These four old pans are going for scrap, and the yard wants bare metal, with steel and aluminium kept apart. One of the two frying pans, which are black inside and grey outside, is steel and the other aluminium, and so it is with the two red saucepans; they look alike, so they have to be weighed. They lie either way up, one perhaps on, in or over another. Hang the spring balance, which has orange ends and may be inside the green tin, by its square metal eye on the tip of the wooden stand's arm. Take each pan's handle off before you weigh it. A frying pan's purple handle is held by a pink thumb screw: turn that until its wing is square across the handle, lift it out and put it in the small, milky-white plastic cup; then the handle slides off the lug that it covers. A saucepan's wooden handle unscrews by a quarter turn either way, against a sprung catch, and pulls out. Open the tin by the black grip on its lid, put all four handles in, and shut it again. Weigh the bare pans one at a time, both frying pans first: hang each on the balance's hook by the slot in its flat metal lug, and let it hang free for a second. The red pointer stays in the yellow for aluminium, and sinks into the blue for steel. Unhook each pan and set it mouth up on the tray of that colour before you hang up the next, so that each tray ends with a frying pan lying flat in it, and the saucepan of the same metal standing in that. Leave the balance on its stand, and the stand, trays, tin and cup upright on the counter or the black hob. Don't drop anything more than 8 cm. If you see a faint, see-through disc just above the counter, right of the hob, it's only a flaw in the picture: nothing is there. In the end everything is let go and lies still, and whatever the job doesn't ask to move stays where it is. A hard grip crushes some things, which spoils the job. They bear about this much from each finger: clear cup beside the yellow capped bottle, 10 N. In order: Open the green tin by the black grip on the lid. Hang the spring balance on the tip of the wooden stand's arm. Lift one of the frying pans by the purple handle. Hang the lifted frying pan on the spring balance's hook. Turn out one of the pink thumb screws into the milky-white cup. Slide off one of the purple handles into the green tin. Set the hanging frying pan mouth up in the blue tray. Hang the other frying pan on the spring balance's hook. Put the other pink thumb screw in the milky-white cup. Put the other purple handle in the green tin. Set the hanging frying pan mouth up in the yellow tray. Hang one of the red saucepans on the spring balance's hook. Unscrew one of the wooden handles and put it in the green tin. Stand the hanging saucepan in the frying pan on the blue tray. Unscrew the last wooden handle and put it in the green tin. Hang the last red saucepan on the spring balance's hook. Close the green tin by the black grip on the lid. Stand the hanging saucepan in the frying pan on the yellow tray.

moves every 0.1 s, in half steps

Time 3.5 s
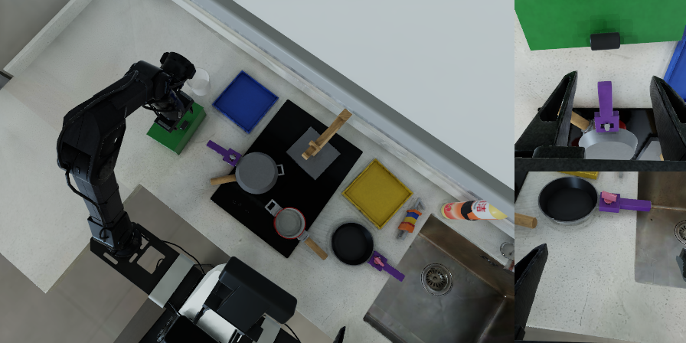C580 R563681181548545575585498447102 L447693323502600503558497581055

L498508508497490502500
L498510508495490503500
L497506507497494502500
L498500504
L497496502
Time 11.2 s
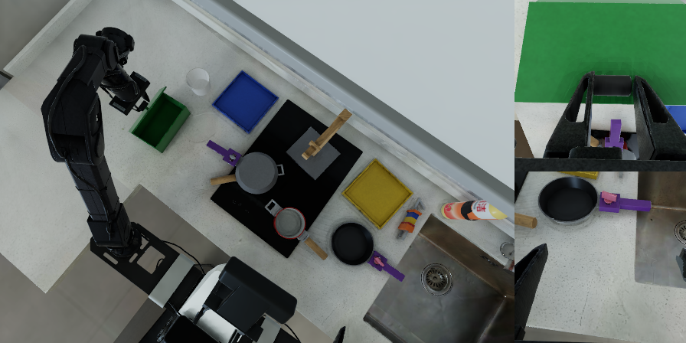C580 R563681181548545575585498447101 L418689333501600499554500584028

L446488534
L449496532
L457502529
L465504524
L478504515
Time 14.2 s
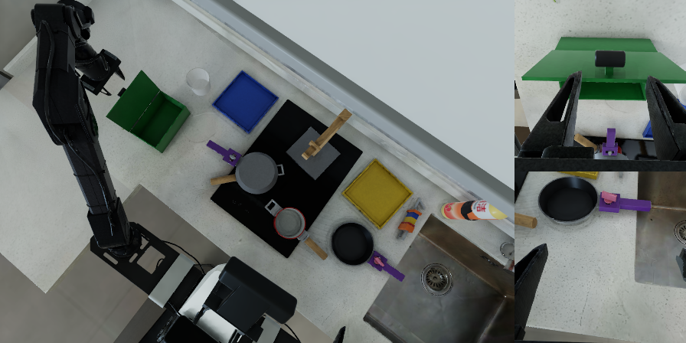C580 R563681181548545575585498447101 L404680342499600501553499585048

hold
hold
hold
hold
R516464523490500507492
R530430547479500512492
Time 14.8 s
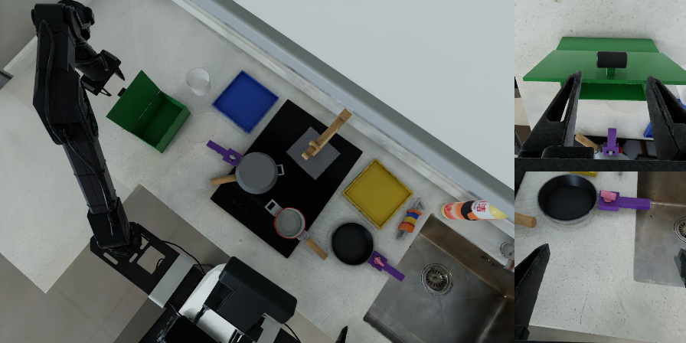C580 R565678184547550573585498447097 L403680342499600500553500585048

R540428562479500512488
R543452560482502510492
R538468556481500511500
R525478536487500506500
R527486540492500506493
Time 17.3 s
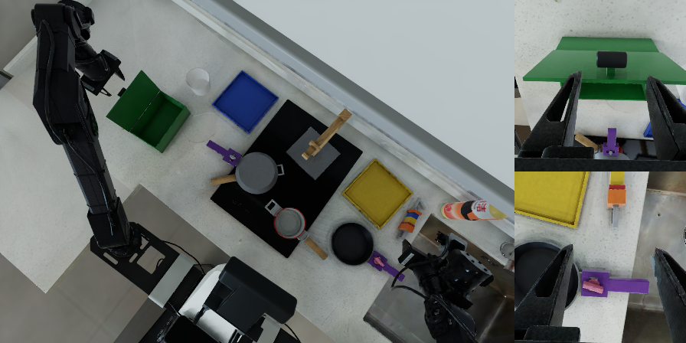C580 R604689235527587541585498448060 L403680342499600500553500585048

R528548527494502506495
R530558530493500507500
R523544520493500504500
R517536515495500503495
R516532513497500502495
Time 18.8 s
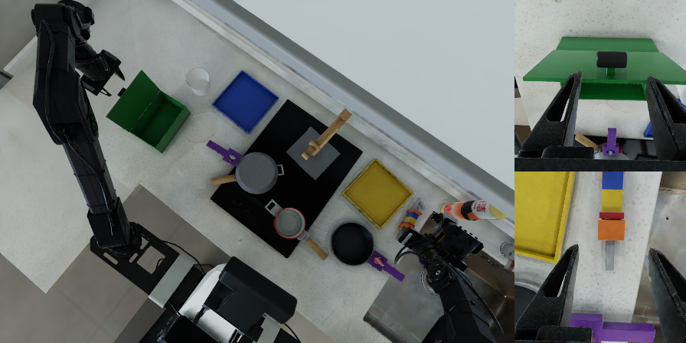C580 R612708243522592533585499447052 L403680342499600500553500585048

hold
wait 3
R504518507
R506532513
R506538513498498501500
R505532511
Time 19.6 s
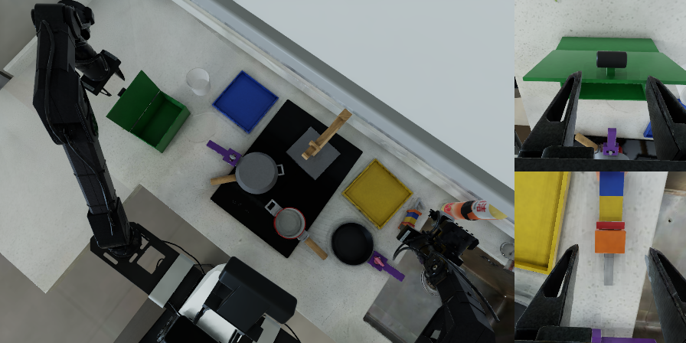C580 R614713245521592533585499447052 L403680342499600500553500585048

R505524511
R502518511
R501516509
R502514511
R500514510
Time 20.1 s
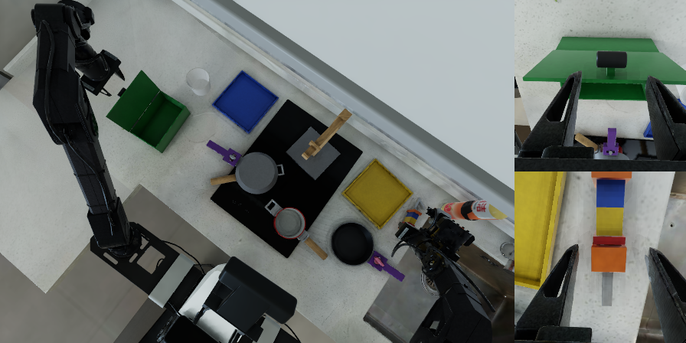C580 R615718246521592533585499447052 L403680342499600500553500585048

R498510508
R498508508
R500506507
R499504506502498499460
R498502504502498499460
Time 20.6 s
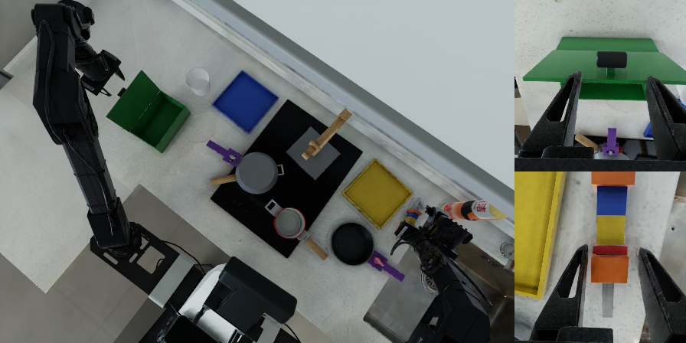C580 R616719247522592534585499448031 L403680342499600500553500585048

R497500502500500500462
R496502501500500500476
R497502502500500500476
R496502501500500500476
R496500501
R496500501
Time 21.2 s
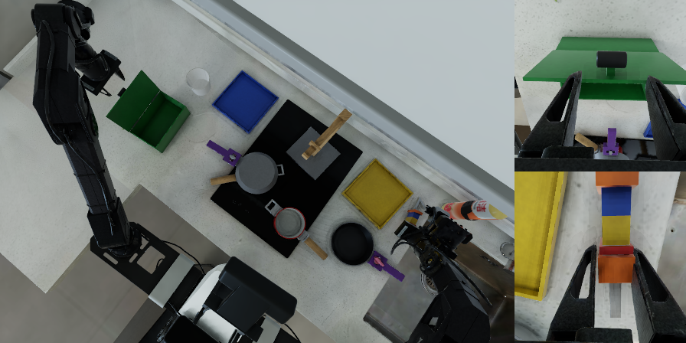C580 R616719248522591534585499448025 L403680342499600500553500585048

hold
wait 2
R498472501
R497442502499500503490
R481424511501508512490
R468414524504518517490
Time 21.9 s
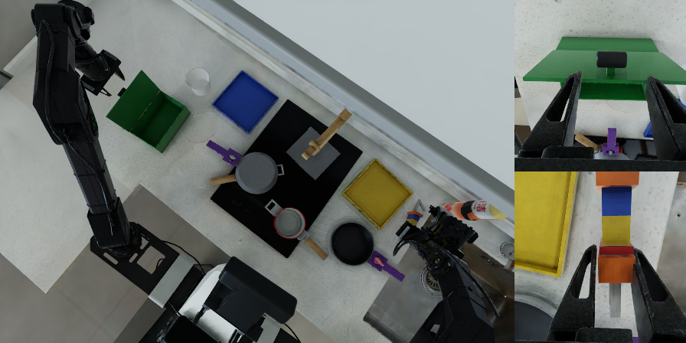C580 R611711247516594530582504443025 L403680342499600500553500585048

R453428527503520522490
R446442527501520526490
R443448526499522527490
R443448526500522529490
R443450526500522529490
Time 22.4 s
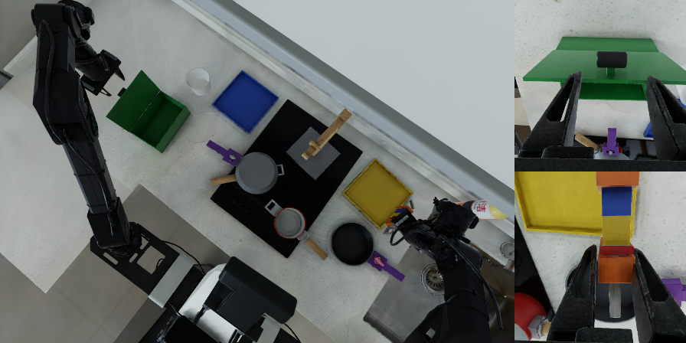C580 R596699251497596526565522427025 L403680342499600500553500585048

R445452525499522527490
R443452526499522527490
R442452525500522529490
R442452525500522529490
R442454525500522529490
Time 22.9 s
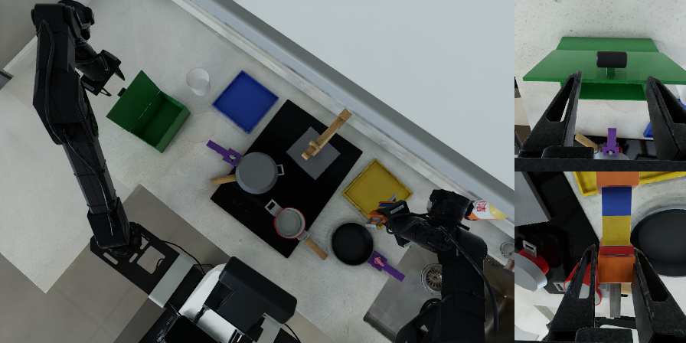C580 R582690256479594526542532415025 L403680342499600500553500585048

R442454525500522529490
R441454523500522529490
R441454523500522529490
R441452523500522529490
R440452522500522529490
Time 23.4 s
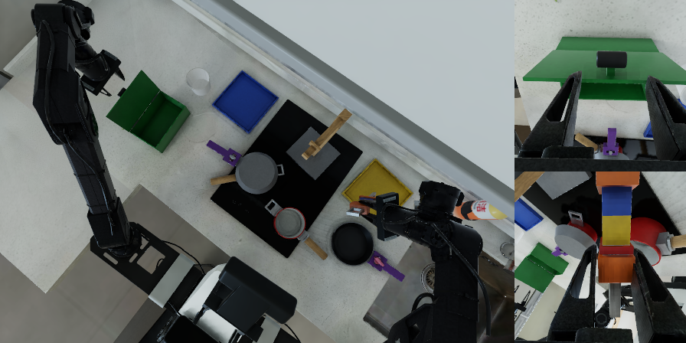C580 R564679261458586530508536407024 L403680342499600500553500585048

R440450522500522529490
R440448522502522528490
R440448522502522528490
R439450520500522529490
R439452520501522530490
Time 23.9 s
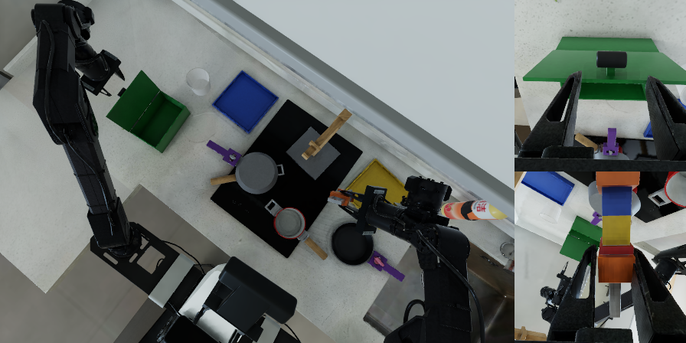C580 R550669266445575537481532407024 L403680342499600500553500585048

R439452520503522529490
R437450518502522528490
R436448517503522529490
R436448517503522529490
R436450517501522530490
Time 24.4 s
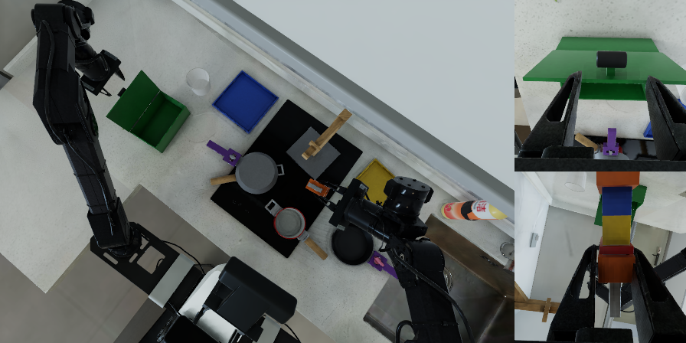C580 R533658271436557551450518415024 L403680342499600500553500585048

R437450518503522529490
R439450517502522528490
R439450517502522528490
R457454526502518525490
R478460535505514521490
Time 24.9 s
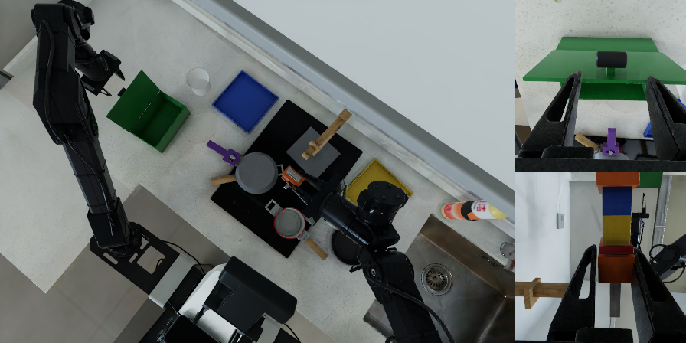C580 R519648276434543561432501426024 L403680342499600500553500585048

R495474528505510511490
R500484514506504501490
R503492505
R503488505
R503490505
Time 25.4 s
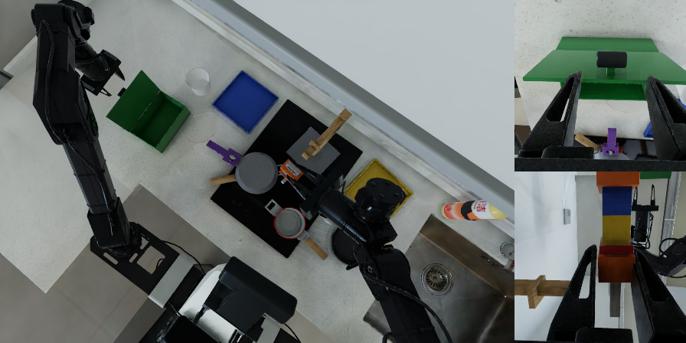C580 R519647278434541564430499428024 L403680342499600500553500585048

R503490505
R504492502
R504494502
R503496501
R503496501
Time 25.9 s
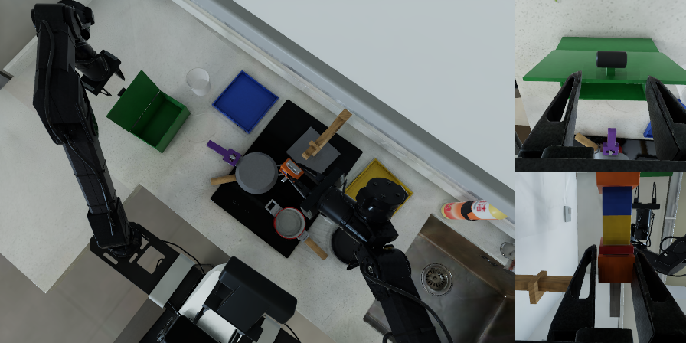C580 R519646279435540564430500429024 L403680342499600500553500585048

hold
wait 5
R504500507498500504490
R510498510496500505490
R511502512495500503490
R510506510
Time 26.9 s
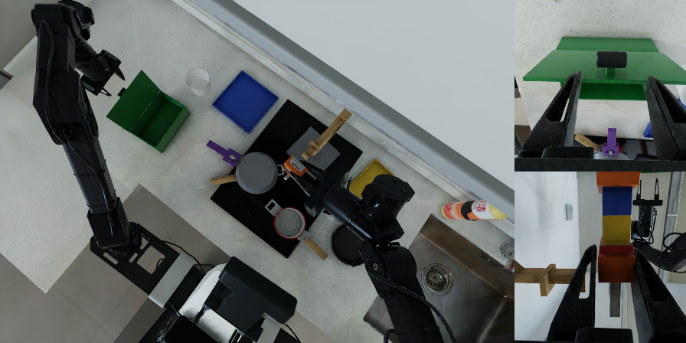C580 R521645280434540564430499429024 L403680342499600500553500585048

R510506510
R511506512
R508504512
R504506507
R501506502
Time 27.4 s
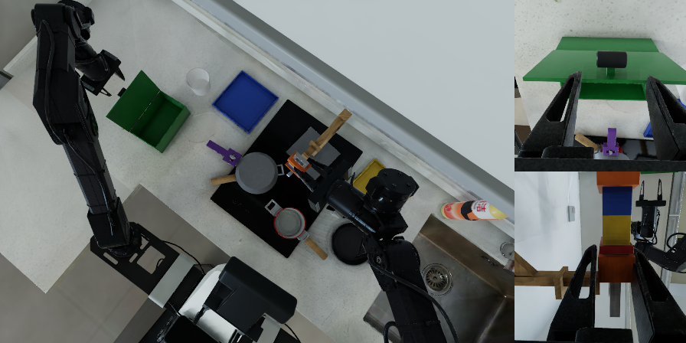C580 R522645282434540564430498429024 L403680342499600500553500585048

R500506500
R500506500
R498506501
R500506500
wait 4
R502500503498502501490
R507500507
R508500509
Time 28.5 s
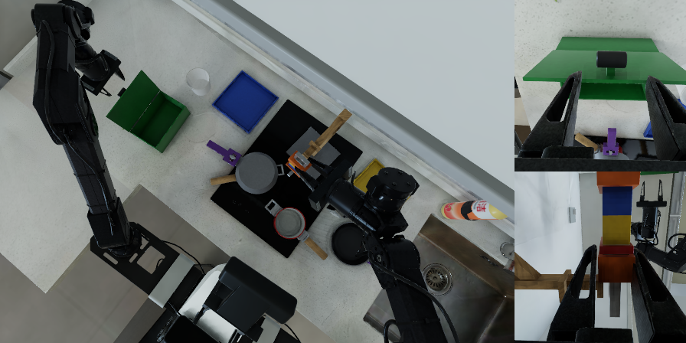C580 R523646282434540564430497429024 L404680342499600500553500585048

R510498510498502501490
R512496511
R517496515
R518496517
R516498516
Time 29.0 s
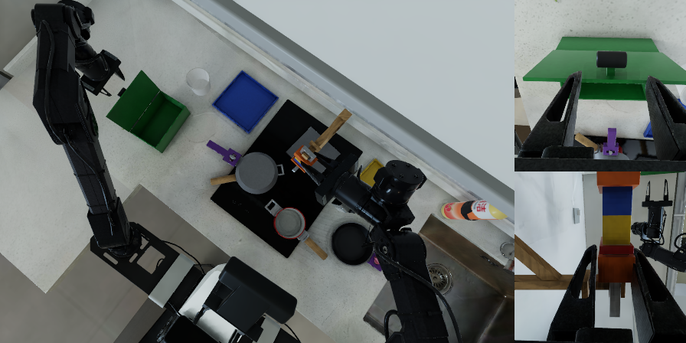C580 R526646286434540564429495430024 L404680342499600500553500585048

R511498512
R504504507
R502508503
R501510502
R502514499
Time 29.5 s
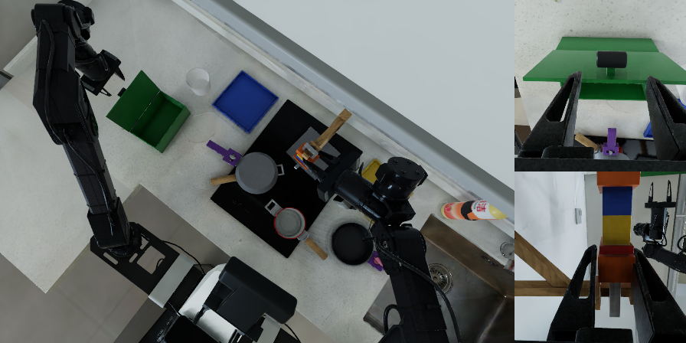C580 R527647287434540564429496430024 L404680342499600500553500585048

R502510499
hold
hold
hold
R500500500500502500526
R500498500500502500526
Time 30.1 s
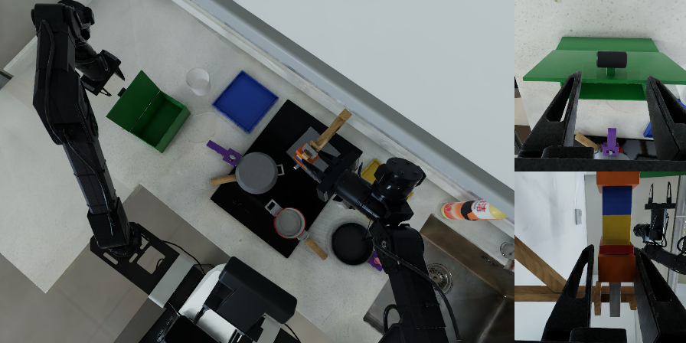C580 R527648287434540564429496430037 L404680342499600500553500585048

R499498498500500500521
hold
hold
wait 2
R511494488
R521488478
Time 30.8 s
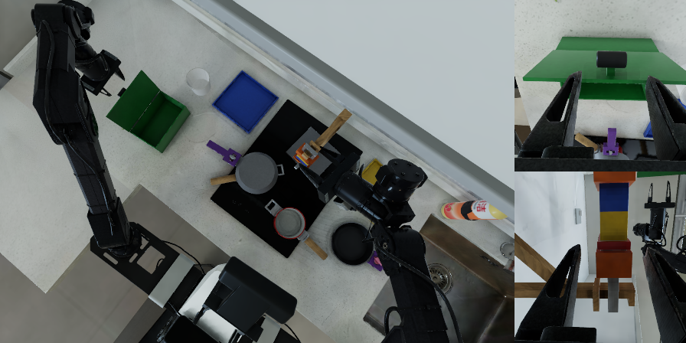C580 R528647286434540564429496430049 L404680342499600500553500585048

R526486478
R517490486
R514496488
R513498487
R514496488
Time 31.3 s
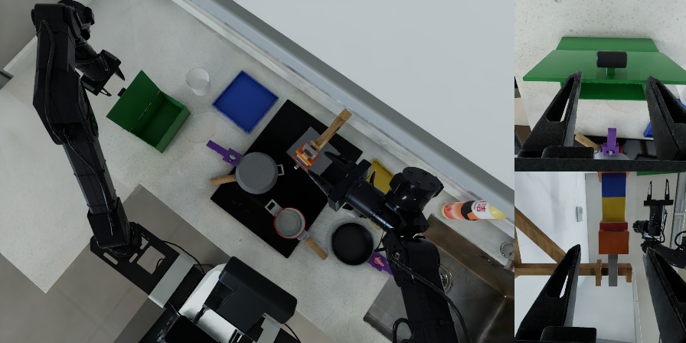C580 R532645282434540564429496430049 L404680342499600500553500585048

R512494489
R512494489
R512496489
R512496489
R507498493
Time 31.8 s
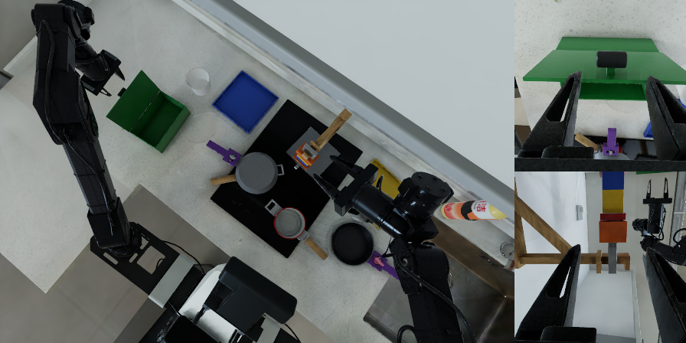C580 R534643280435540564429496430049 L404680342499600500553500585048

R503500498
hold
hold
L526496485497500495500
L552492470493500490500
L570490460491502487500
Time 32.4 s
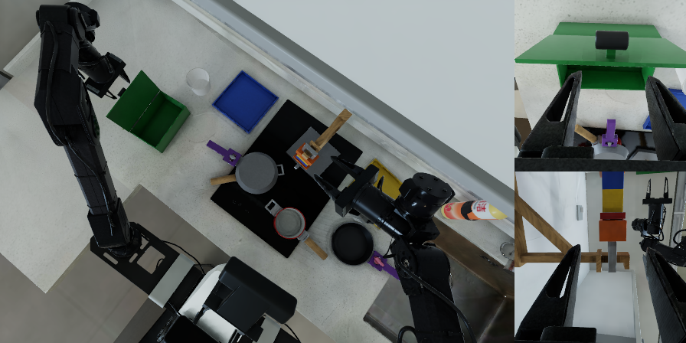C580 R534643280435540564429496430049 L407680340502600498552500585048

L549490472494502492500
L547494470493500490500
L559496465491500487500
L568498458490502485500
L547496470493502490500
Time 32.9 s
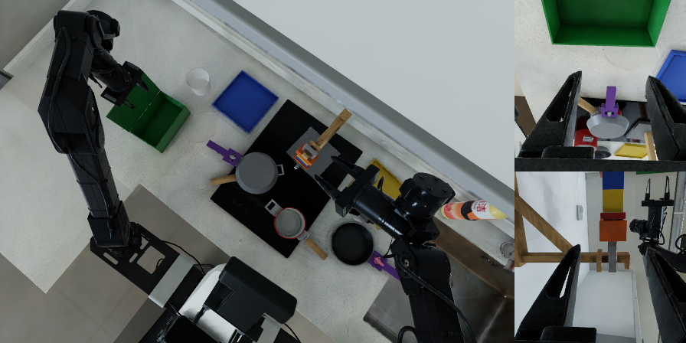C580 R535643280435540564429496430049 L423678331514599492553500585048

L546500471493502490507
L557504466491500487507
L570506460489502483500
L547504473492502488500
L547510473491502487500
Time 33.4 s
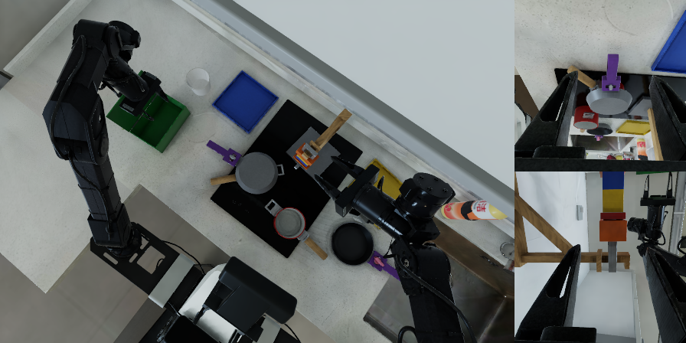C580 R535643280435540564429496430049 L436678324525596485553500585055

L556516469489502483500
L568518461487504480500
L544512472489502488500
L543520474488502486506
L553528471487500480506
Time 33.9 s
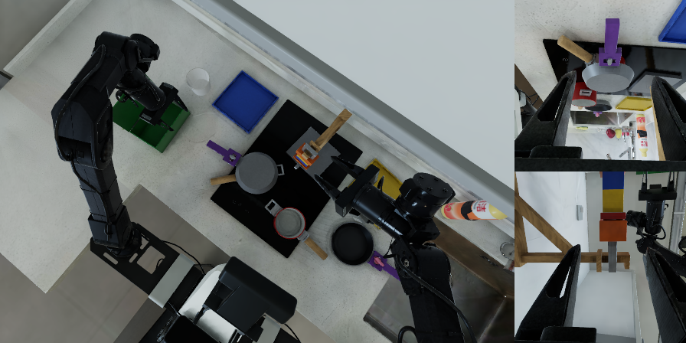C580 R535643280435540564429496430049 L449682318539589476553499585058

L559534465484502477500
L554542469484502477500
L552548470483502478500
L544548472482502481500
L539552476484502480506
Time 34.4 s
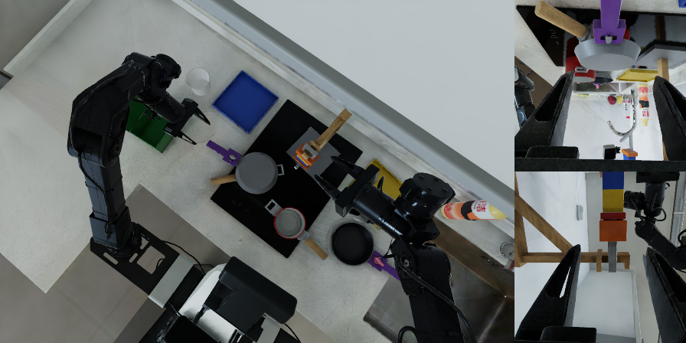C580 R535643280435540564429496430049 L462691312556575466554498584061

L537554480484502480506
L531554479485502481500
L517534486490500490500
L512528489492500491500
L516526492492502488500
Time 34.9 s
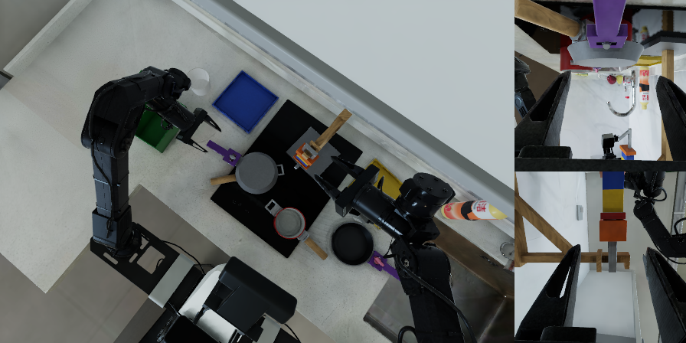C580 R535643280435540564429496430049 L468700309565564459554499584065

L515528490493502490500
L510526490491500494500
L509520492494500494500
L508516494496502493500
L507516493496502493500
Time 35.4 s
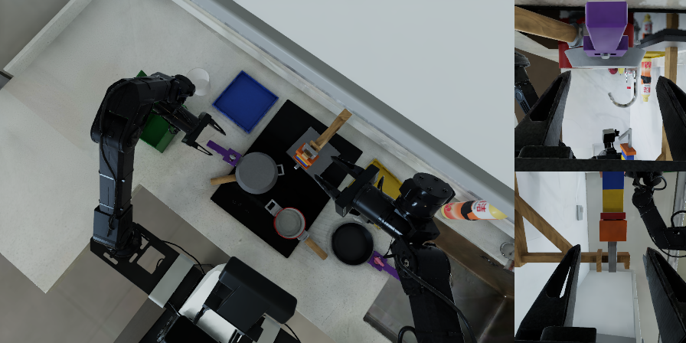C580 R535643280435540564429496430049 L471705308569557456554499584065

L508516494495500496500
L508514494497500495500
L506512494
L501508494
L502502496
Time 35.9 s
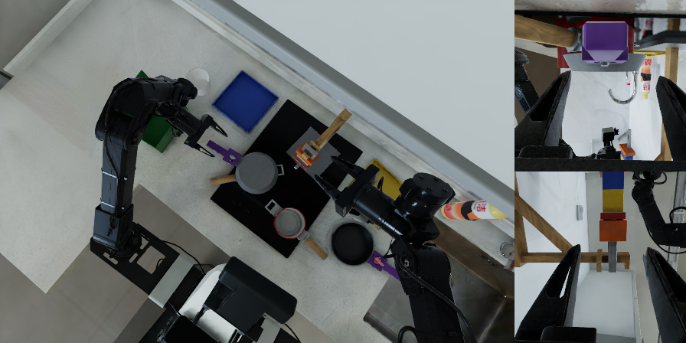C580 R535643280435540564429496430049 L472707307570555455554499584065

hold
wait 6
L511512488498498501500
L520518477498496504500
L521518471
L519514478
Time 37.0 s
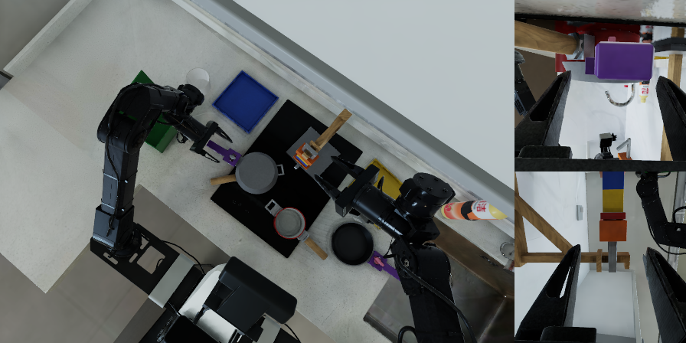C580 R535643280435540564429496430049 L476711303571555455553502585065

L517514486
L514512488
L510510490
L509510492
L510510493501498502500
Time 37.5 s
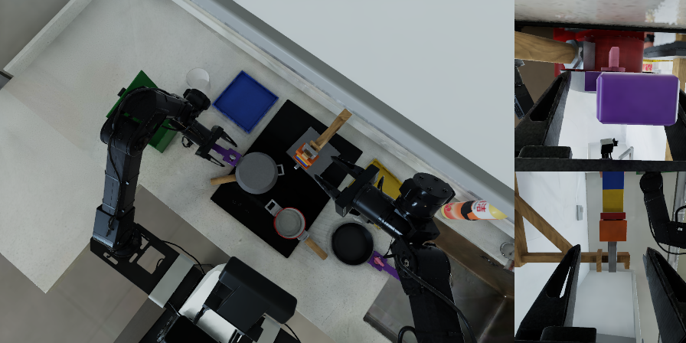C580 R535643280435540564429496430049 L479714301571555455552502585065

L508508494
L504504495
L503504498
L502502499500500500460
L502502499500502500460
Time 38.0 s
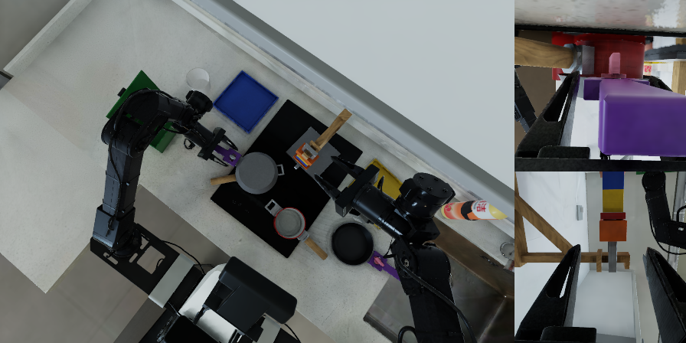C580 R535643280435540564429496430049 L480714300571555456552501585047

L500502500501500502460
L500500500501500502460
L500500500500500500460
L498502501500502500460
L500500500
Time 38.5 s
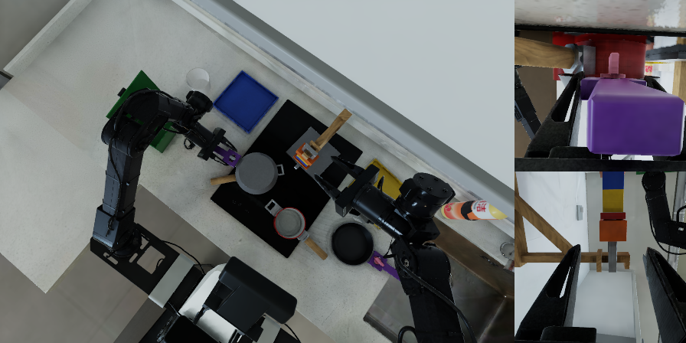C580 R535643280435540564429496430049 L480714299571555455553501585043

hold
hold
hold
L500480500
L501462502
L501448502
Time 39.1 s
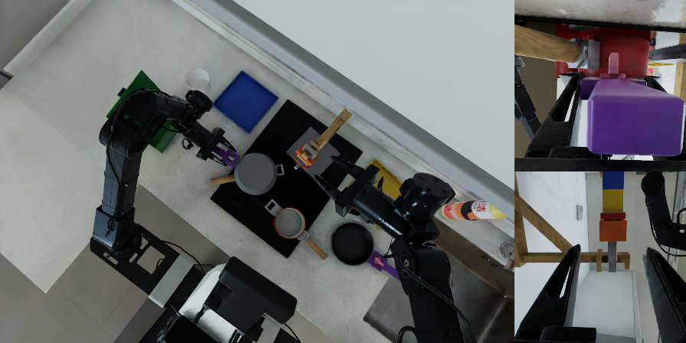C580 R535643280435540564429496430049 L480712299569556455553504585043

L503440505
L503440505
L504442502
L504460502
L504478502
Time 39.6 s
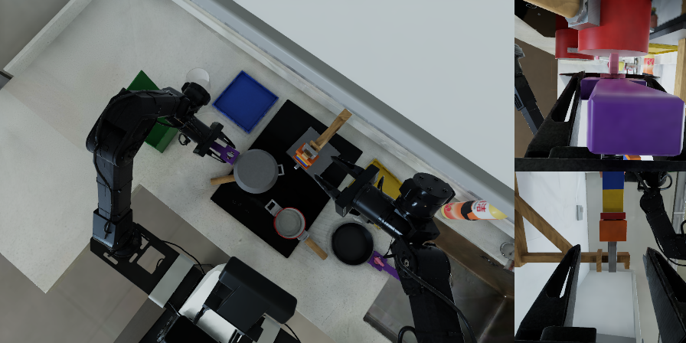C580 R535643280435540564429496430049 L480702299569557455553503585043

L504490502
L504492502
L504492502
L501494502
L500496500
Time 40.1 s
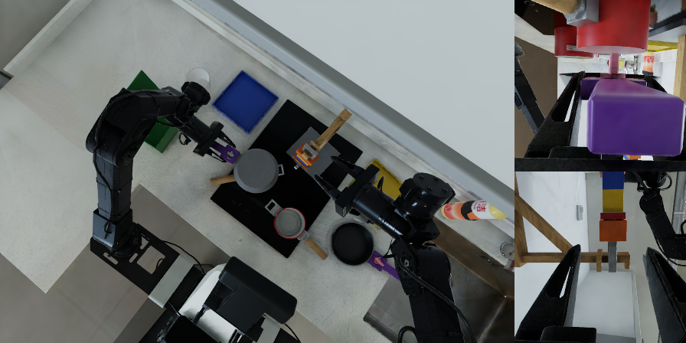C580 R535643280435540564429496430049 L480701299570556455553502585043

hold
hold
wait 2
R515498473507492496500 L507490486509504492490
R530494448514486493500 L515480473519510482490
R532494454508492494500 L513482472516510484490
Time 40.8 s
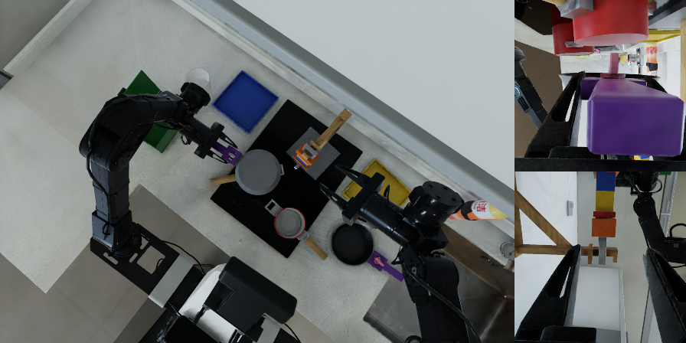C580 R538643274432538562434503425049 L482698297573554457555491583043

R517506464512486492500 L514484467516512484490
R504520463519476489500 L516482463523514480490
R501534463519476489500 L519474456525518476490
R499532462518476488500 L517474457525518476490
R500526464521474488496 L518478459525516476490
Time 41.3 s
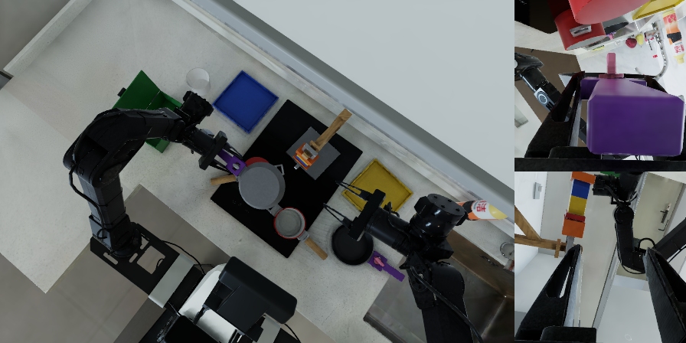C580 R538648265423535553453525416049 L486693289577548458561464571043

R500526464519474489500 L519478460526516475490
R502530467518476488500 L516478460525518476490
R500532468517474489500 L516480463525516476490
R499530470518474490500 L517480464525516476490
R501528473519474489500 L517480464526516475490
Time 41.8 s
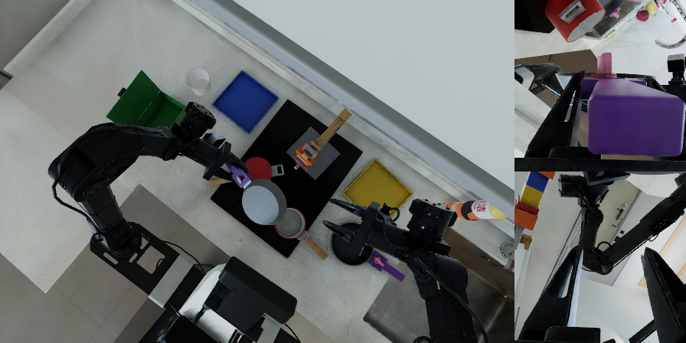C580 R538654256415534540479548415046 L491687281581541457558436550043

R501526473518474488500 L515482465525516476490
R502526474518476488500 L514484467525516476490
R502524474519476489494 L513484469524516474490
R501524473519474489495 L514484471524516474490
R500526476519474489500 L514486471525516476490
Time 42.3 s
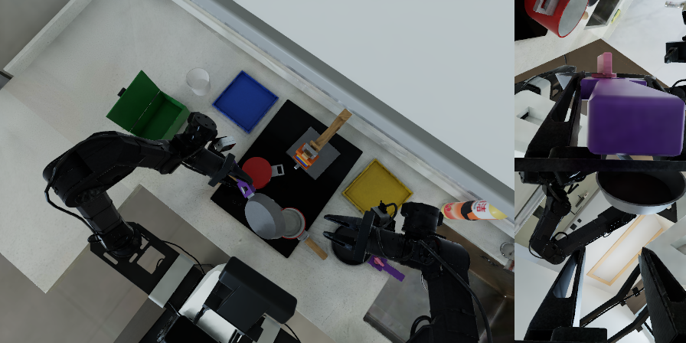C580 R538660249411537527505566425042 L494683274583532454547415525043

R501526477518474488500 L514488474526516475490
R503526476518474488500 L512488475525516476490
R501524477520474487500 L511490478525516476490
R503524479520474487495 L511492478525516476490
R503522479521474488495 L511494481523514477490
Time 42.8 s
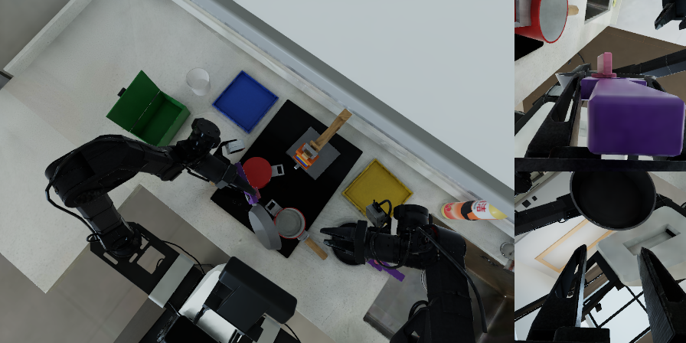C580 R538666243411544513530578445039 L497679269582525449528404498043

R503522479520474487500 L510496483523516477490
R503522479520474487500 L509498484524516474490
R501520480521474488500 L511498488522514475490
R502522482521474488500 L509498489525514476490
R502522482520472487495 L509500489523516477490
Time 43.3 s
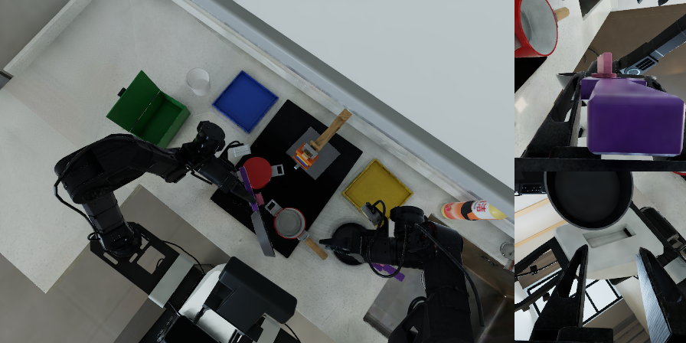C580 R539670238415552504548582469037 L499678265580519443505403476043

R499522481520472487495 L512498489523514477490
R498520482521472488500 L514498488523514477490
R499520481523472487500 L513496487525516476490
R500516483523472487500 L513494487525516476490
R500514486523472487500 L513494484523514477490
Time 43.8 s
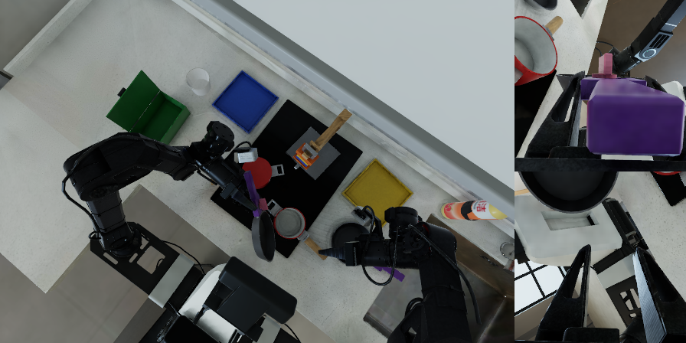C580 R540676234422563494563578502033 L501677262575515435477414454043

R502516489523472487495 L514494481523514477490
R502516489523472487495 L514492478523516477490
R500514490523472487500 L515490480523516477490
R500514490524472486500 L517490479525516476490
R502514492524472486500 L518490476525516476490
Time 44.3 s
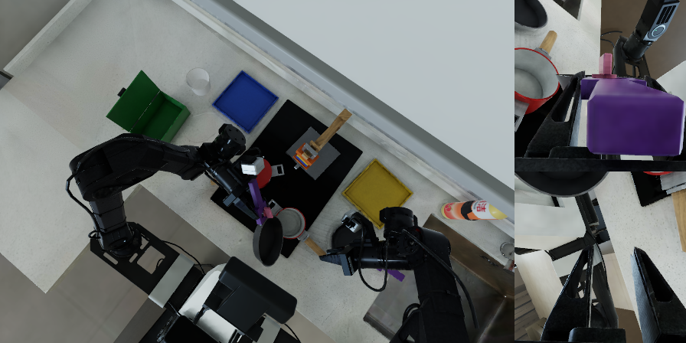C580 R542680231433573491567566534029 L504675257568514428452434442043

R502512489523472487500 L518490473525514476490
R500506493514484493500 L518488473525514476490
R496502498503496498500 L519488470525516476490
L520486469526516478490
L520486469526514478490
